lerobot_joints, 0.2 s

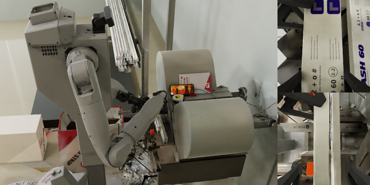R joints -13 -28 39 114 36 -47 82, 413 -3 152, 0 45 -89, 100 -1 0, 63. L joints -21 42 -31 -113 -62 3 -11, 400 95 125, 80 -59 -13, -15 0 -99, 56. Camera 68 -1468 1340, 13 82 -56, 99 -15 0
{"right_j1.pos": -12.8, "right_j2.pos": -28.1, "right_j3.pos": 38.6, "right_j4.pos": 113.6, "right_j5.pos": 35.8, "right_j6.pos": -46.6, "right_j7.pos": 82.2, "right_grip.pos": 70, "left_j1.pos": -21.2, "left_j2.pos": 42.3, "left_j3.pos": -30.6, "left_j4.pos": -112.9, "left_j5.pos": -61.6, "left_j6.pos": 3.4, "left_j7.pos": -11.5, "left_grip.pos": 62}

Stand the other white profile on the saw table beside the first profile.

{"right_j1.pos": -12.0, "right_j2.pos": -27.6, "right_j3.pos": 38.5, "right_j4.pos": 113.0, "right_j5.pos": 35.4, "right_j6.pos": -45.7, "right_j7.pos": 81.1, "right_grip.pos": 60, "left_j1.pos": -20.4, "left_j2.pos": 40.8, "left_j3.pos": -31.3, "left_j4.pos": -110.5, "left_j5.pos": -65.5, "left_j6.pos": 3.9, "left_j7.pos": -16.7, "left_grip.pos": 17}
